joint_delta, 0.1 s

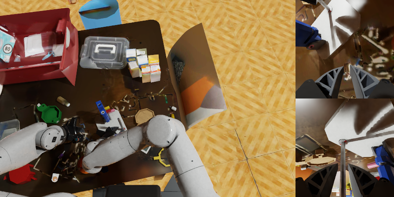R joints -6 -111 -33 -83 -30 47 87, 362 114 100, 62 -25 -75, 37 93 1, 20. L joints -55 -19 94 -117 -17 3 -25, 337 289 97, 27 -30 -92, -92 22 -34, 21. Camera 69 -40 1194, 38 2 -92, 1 -100 -1

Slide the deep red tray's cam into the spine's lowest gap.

R520490506483506510515499 L500500500500500500500499
